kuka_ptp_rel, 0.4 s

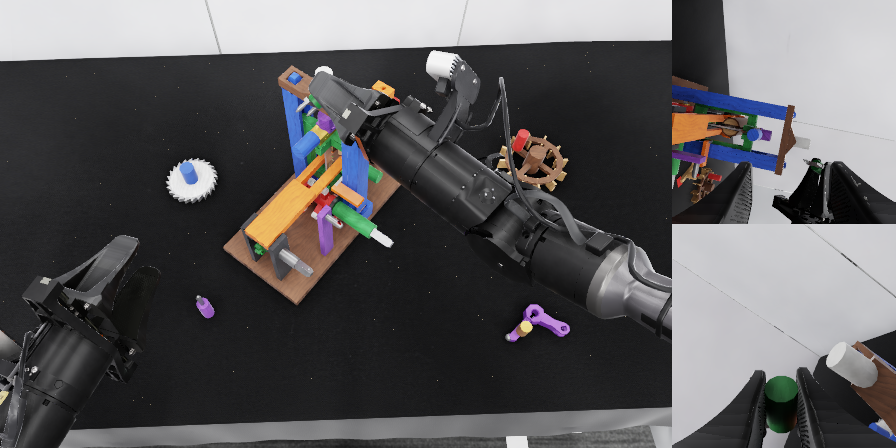R joints 36 86 -56 -13 -28 64, 366 -3 291, 73 69 1, 41 -42 -81, 15. L joints -92 36 -24 -94 -69 -14, 207 181 251, 92 -37 -15, 19 9 98, 41. Camera 2 -3 704, 47 0 -88, -4 -100 -2

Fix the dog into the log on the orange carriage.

R: PTP_REL {A1 -7.57, A2 -0.04, A3 -0.83, A4 -16.61, A5 -1.94, A6 -0.44}
R: GRIP(0.0)
L: PTP_REL {A1 2.45, A2 0.33, A3 -0.76, A4 2.54, A5 3.89, A6 1.61}
